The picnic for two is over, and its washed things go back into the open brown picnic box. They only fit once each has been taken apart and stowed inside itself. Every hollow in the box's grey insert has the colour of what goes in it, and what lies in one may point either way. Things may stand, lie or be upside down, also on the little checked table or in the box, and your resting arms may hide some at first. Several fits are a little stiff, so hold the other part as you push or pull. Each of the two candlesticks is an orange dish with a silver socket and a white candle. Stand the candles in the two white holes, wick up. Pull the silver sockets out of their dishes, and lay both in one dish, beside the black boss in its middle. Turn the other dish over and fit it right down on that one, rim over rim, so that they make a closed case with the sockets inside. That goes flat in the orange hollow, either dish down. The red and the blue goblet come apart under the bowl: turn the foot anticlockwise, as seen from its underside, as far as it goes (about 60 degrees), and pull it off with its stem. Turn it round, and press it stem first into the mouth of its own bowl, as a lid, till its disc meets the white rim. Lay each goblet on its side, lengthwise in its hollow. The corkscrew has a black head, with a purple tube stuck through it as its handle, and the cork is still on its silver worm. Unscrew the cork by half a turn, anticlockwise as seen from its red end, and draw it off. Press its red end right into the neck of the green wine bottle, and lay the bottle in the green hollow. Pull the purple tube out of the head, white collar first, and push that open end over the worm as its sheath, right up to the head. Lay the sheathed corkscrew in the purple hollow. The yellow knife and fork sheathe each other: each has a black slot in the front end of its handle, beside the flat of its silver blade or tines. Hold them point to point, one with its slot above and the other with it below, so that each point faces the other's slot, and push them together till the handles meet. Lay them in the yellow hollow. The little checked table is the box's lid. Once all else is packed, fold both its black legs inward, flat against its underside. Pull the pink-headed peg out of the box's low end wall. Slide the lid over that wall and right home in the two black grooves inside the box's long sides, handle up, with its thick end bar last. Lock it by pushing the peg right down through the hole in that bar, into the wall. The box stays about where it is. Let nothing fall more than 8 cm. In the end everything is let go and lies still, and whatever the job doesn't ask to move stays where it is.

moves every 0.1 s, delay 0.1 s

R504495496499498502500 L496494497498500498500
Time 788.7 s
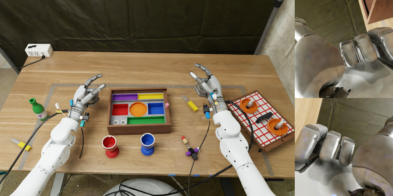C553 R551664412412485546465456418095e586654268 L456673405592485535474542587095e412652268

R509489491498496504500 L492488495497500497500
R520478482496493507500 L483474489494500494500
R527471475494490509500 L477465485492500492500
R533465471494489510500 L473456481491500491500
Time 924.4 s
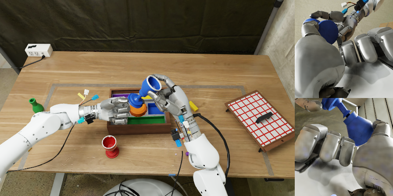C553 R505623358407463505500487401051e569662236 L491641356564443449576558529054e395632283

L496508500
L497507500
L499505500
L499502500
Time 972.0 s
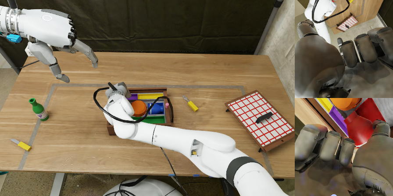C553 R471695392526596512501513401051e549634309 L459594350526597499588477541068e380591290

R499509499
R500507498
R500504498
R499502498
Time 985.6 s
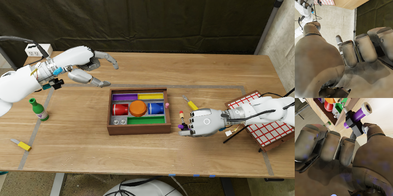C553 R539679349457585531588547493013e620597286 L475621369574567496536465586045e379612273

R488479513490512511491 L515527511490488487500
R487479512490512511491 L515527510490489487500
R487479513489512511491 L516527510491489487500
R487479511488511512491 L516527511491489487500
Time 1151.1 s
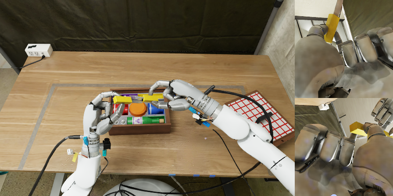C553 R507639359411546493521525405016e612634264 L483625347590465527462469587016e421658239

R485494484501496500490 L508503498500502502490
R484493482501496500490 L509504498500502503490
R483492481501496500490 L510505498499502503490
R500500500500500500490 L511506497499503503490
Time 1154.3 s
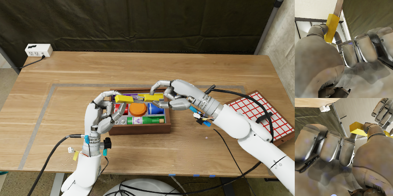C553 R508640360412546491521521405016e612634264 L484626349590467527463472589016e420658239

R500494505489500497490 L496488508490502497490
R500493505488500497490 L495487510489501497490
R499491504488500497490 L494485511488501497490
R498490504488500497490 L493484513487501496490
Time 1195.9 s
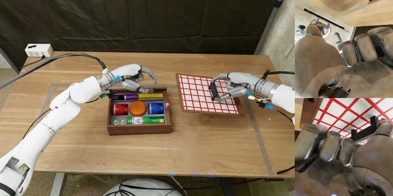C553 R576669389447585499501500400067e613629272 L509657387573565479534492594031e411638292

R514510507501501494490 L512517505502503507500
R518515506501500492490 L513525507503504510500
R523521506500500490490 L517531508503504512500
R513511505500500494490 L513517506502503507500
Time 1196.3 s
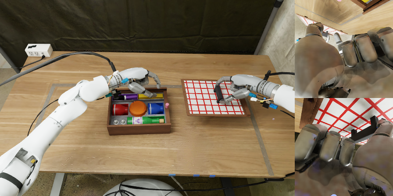C553 R583676391457590500501500400067e613627275 L513668389563575478539494592031e415637297

R507504504501500497490 L511513505502503506500
R505504503 L510516506502502507500
R506506502500501498490 L511517505502502507500
R504505502 L510513504502502505500
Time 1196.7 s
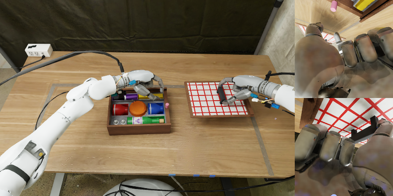C553 R586679392462592500501501400067e612627277 L516676391554581478542496591031e420635302

R503503501500500498490 L508510504502502504500
R503503500 L507507503501502503500
L506505502
L505504502501501502500
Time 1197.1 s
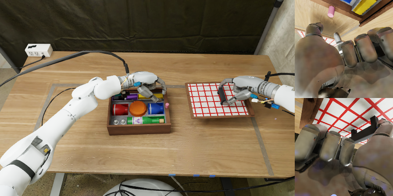C553 R587680392464593500501500400067e612626278 L519680392549584478544497590031e423633304

L505505502501501503500
L506504503501501503500
L505505503
L504504502501501502500
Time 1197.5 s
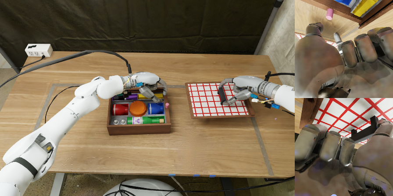C553 R587680392464593500501501400067e612626278 L520683393546586478545498589031e425632306

L503501501
L503498500
L503498500
L502498500
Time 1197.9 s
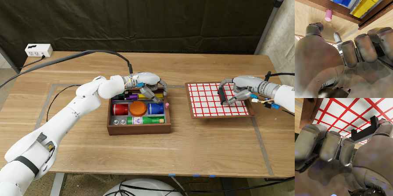C553 R588680392464593500501501400067e612626278 L520683393545587478546498589031e426632306

L502499500
L502499500
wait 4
L504509499
L508517497
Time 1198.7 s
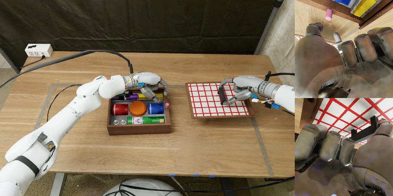C553 R588680392464593500501501400067e612626278 L521684393545587479546498589031e427632307

L507516496
L505514497
L504513498
L504514497
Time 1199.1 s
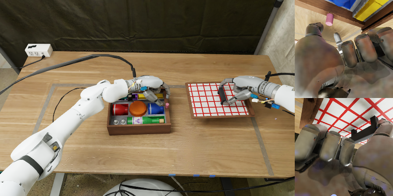C553 R588680392464593500501501400067e612626278 L523689393545587479546498589031e430632307

L503507498
L502506498
L502507499
L503509498
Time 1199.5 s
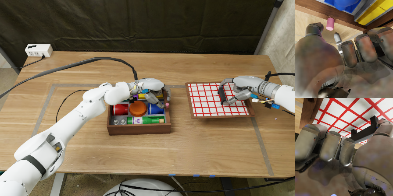C553 R588680392464593500501501400067e612626278 L525692392545587479546498589031e432633307

L502507498
L502506499
L502506499
L501505499
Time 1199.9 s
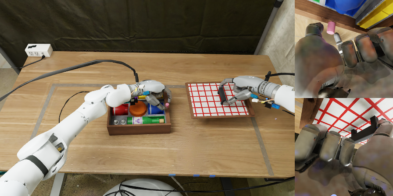C553 R588680392464593500501501400067e612626278 L526694391545587479546498589031e433633307

hold
L499501500500500500467
L500500501500500500467
L499500501500500500490
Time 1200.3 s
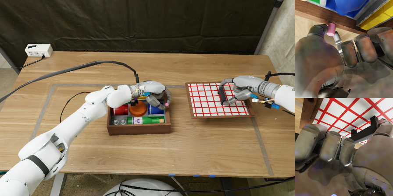C553 R588680392464593500501501400067e612626278 L526695391545587479546498589014e434633307

L500500500500500500490
L500500500500500500490
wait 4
R494503500 L500496500
R488507500 L500492500
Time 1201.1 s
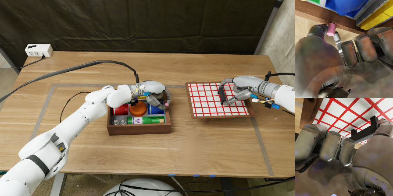C553 R587680393464593501501501400067e612627278 L526695391544587479546498589014e434633307

R477516499 L500482500
R469522498 L499476500
R476517496 L499482500
R479515496 L499483500
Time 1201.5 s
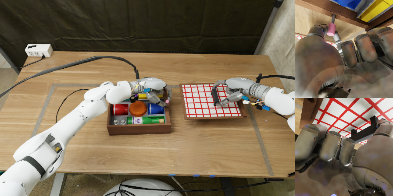C553 R580685393464593501500501400067e611629276 L526689391544587479546498589014e431633307

R479515499 L499481499
R476515498 L494478500
R480513496 L489481500
R488509498 L477483500
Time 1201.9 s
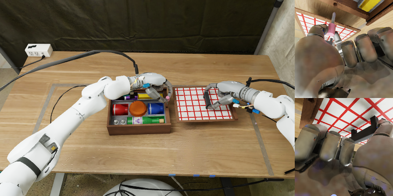C553 R573689393464593501501501400067e609632275 L525681391545587478546498589014e427633306

R491507498 L470481500
R494505499 L474485501
R496503499 L474485501
R497502499 L472483499
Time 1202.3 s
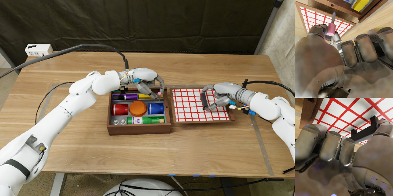C553 R570691392464593501501501400067e608633275 L516675391545587478546498589014e419632304

R498502499 L467481501
R498502499 L466480501
R499502499 L467480500
L467480501
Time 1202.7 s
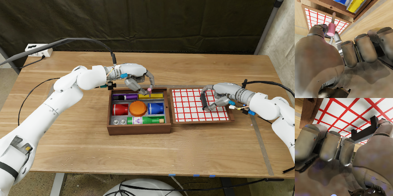C553 R570691392464593500501501400067e608634275 L504667391545587478546498589014e412629302

L467480501
L466480500
L467480501
L467480501
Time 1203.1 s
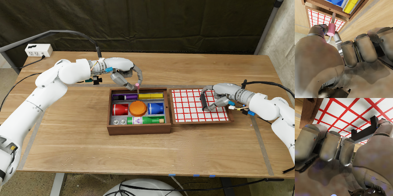C553 R570691392464593500501501400067e608634275 L492659391545587478546498589014e405626300

L467479501
L467479501
L479486502
L482489502
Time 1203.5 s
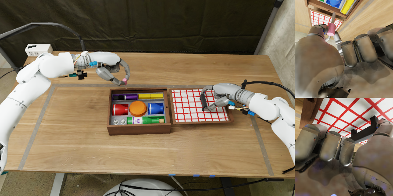C553 R570691392464593500501501400067e608634275 L481652391545587478546498589014e399622298

L483489500
L481488501
L484490501
L487492501
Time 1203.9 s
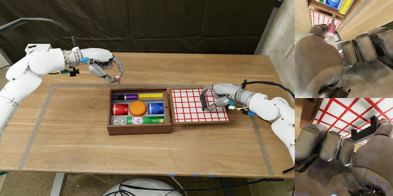C553 R570691392464593500501501400067e608634275 L475648391545587478546498589014e397620297

L490494501
L491495501
L492495501
L492495501
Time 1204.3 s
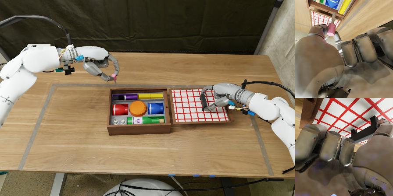C553 R570691392464593500501501400067e608634275 L471646391545587478546498589014e396619297

L492494500
L492495500
L494497501
L497498501
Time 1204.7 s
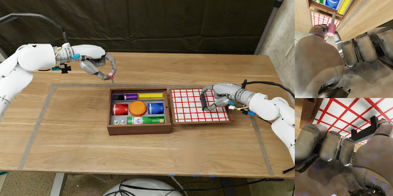C553 R570691392464593500501501400067e608634275 L469645391545587478546498589014e395618297

hold
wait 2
R498500500
R496500500
R495500499
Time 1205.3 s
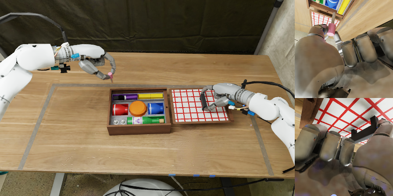C553 R569691392464593500501501400067e608634274 L468644391545587478546498589014e395618297

R495501499
R495501499
R495500500
R494500499
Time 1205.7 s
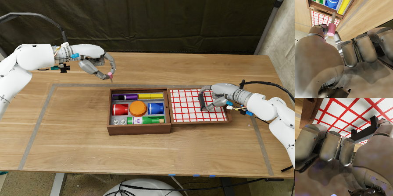C553 R568691392464593501500501400067e608634274 L468644391544587479546498589014e395618297

R493501499
R493501499
R493501499
R492501499
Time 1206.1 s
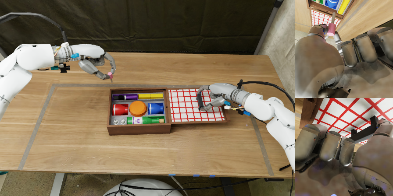C553 R565691392464593501500501400066e608635274 L468644391544587479546498589014e395618297

R492501499
R492500499
R492500499
R493501499
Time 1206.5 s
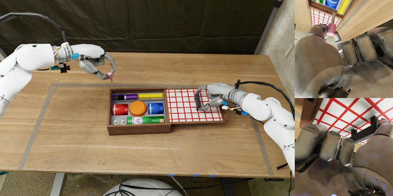C553 R563691392464593501500501400066e607635273 L468644391544587479546498589014e395618297

R495501499
R498501499
hold
hold
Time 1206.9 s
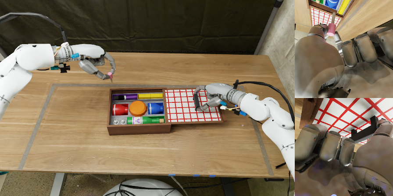C553 R562691392464593501500501400066e607636273 L468644391544587479546498589014e395618297

R495501499
R492500500
R481500499
R472501499
R465500498
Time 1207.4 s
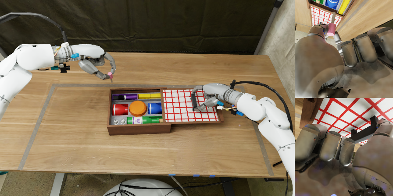C553 R557692392464593501500501400066e606637273 L468644391544587479546498589014e395618297

R465500498
R466500497
R466500497
R465499497
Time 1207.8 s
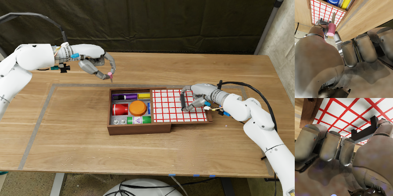C553 R545692392464593501500501400066e603640273 L468644391544587479546498589014e395618297

R463499497
R460499496
R462499497
R464499497
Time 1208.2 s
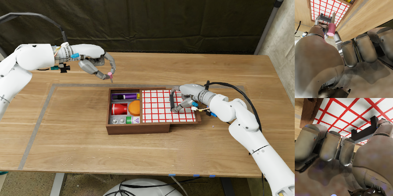C553 R532692391464593501500501400067e599644274 L468644391544587479546498589014e395618297

R464499498
R465500498
R465500498
R465500497
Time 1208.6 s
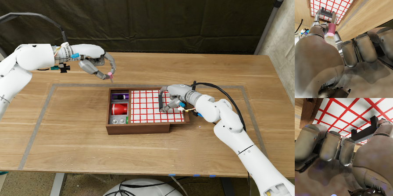C553 R520692391464593501500501400067e594647275 L468644391544587479546498589014e395618297

R466500497
R477500497
R482500498
R483500499
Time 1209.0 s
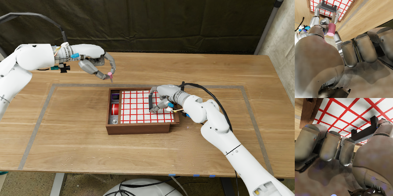C553 R510692390464593501500501400067e589649277 L468644391544587479546498589014e395618297

R481499498
R485500498
R489499499
R491499499
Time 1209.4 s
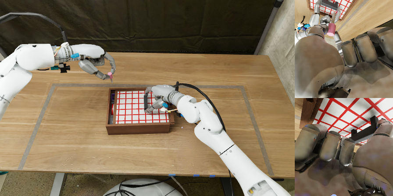C553 R504692390464593501500501400067e586650278 L468644391544587479546498589014e395618297

R492500499
R492500499
R492500499
R491500499
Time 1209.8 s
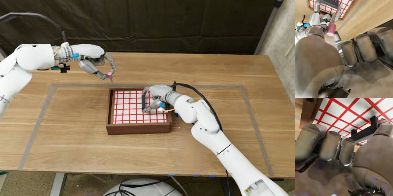C553 R502691390463593501500501400067e584650279 L468644391544587479546498589014e395618297

R492500499
R494500499
R497501499
R498501499
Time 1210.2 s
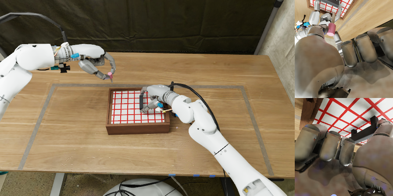C553 R500691390463593501500501400067e583651280 L468644391544587479546498589014e395618297

hold
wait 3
R499500499500499500522
R499500499500499500522
R499500499500499500518
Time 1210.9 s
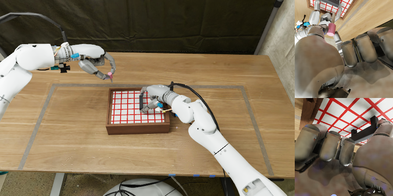C553 R500691390464593501500501400067e583651280 L468644391544587479546498589014e395618297

hold
R502500501
R502501500
hold
R502496501 L506504500
R501492501 L513508500
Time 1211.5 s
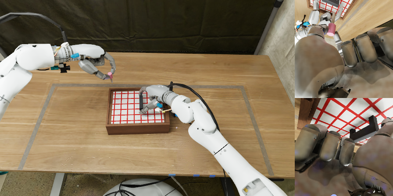C553 R499691389463593500501501400081e583650280 L468644391544587479546498589014e395618297

R501485501 L525514499
R501481501 L533520498
R502483502 L529517497
R504487502 L529517497
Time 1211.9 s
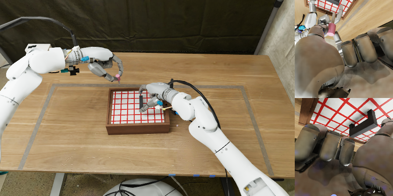C553 R499686389464593500502500400081e584650280 L477649392544587479546498589014e398621298

R507490501 L532519499
R508491501 L536521497
R516492501 L536521496
R524494501 L535520497
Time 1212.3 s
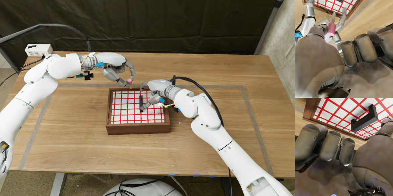C553 R501682389463593500502501400081e586649280 L488656392544587479546498589014e403624300

R528496501 L535520497
R532497500 L535520498
R536496499 L535521498
R540495501 L534521498
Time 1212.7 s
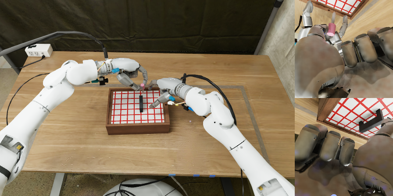C553 R512680390463593500502501400081e592646278 L500663392544587479546498589014e409628301

R540495501 L534520498
R540495500 L534519499
R540496500 L535518499
R540496501 L531517499
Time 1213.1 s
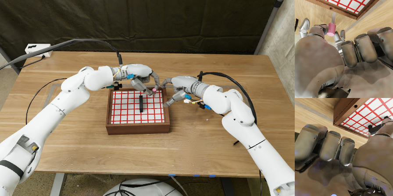C553 R524677390463593500502501400081e599643276 L511670392544587479546498589014e416631303

R541496501 L527516499
R540496501 L523515499
R526498501 L515509499
R521499501 L509506499
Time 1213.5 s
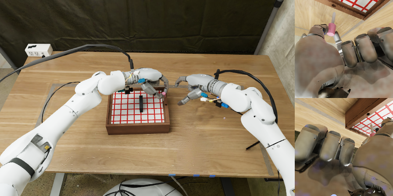C553 R540675390463593500502501400081e606638273 L522676392544587479546498589014e423632305

R519498499 L505506500
R523498501 L505507499
R519498500 L505506499
R515499500 L504505499
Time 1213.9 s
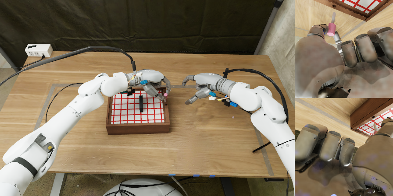C553 R547674390463593500502501400081e608635272 L524678392544587479546498589013e425632306

R511500500 L503504499
R509500500 L502503499
R508500500 L502503499
R509500500 L502504500
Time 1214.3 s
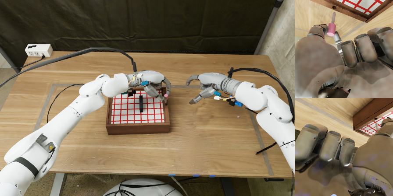C553 R551673390463593500502501400081e609634271 L524679392544587479546498589013e426633306

R509500500 L502504499
R509499500 L502504499
R506500500 L502502499
R503501500 L502502499
